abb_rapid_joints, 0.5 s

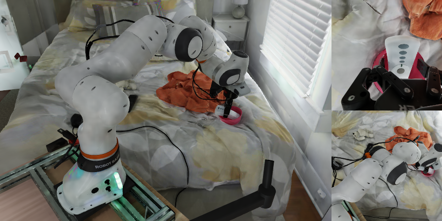R joints 5 63 -3 -74 16 141 49, 748 54 35, 8 14 -99, 84 52 14, 72. Camera -284 -615 825, 56 62 -55, 74 -67 0
MoveAbsJ [4.6,63.2,-3.0,-74.2,15.7,141.3,48.8], vmax, fine, tool0;
g_MoveTo 72.0;

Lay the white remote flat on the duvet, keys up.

MoveAbsJ [4.6,63.2,-3.1,-74.2,15.8,141.3,48.8], vmax, fine, tool0;
g_MoveTo 18.9;
